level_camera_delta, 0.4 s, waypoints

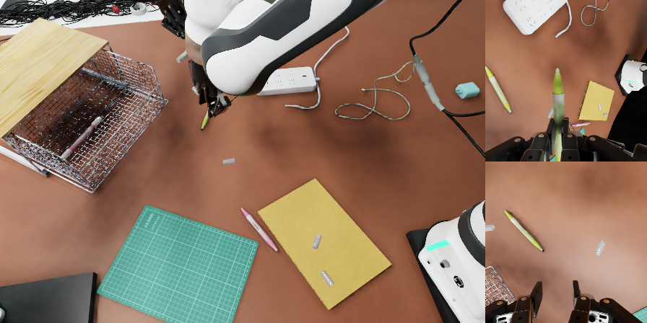R -95 541 489, -16 98 10, 51 17 -84, 40. L -121 470 633, 54 71 -46, 59 -71 -39, 12. Camera 716, -2 85 53, 100 3 0

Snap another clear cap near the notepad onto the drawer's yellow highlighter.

R520594451486535483499 L500500501500500500488
